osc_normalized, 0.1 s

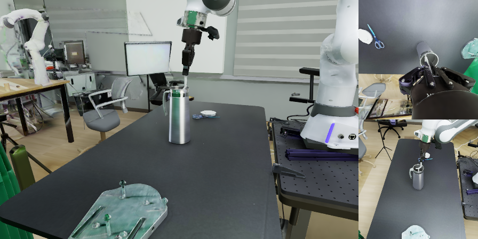R 545 65 293, 14 9 -99, -11 99 8, 12. Camera 260 917 391, 33 -89 -32, -94 -35 0

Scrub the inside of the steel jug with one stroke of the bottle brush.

[0.001, 0.002, -0.020, 0.000, 0.000, 0.000, 1.00]
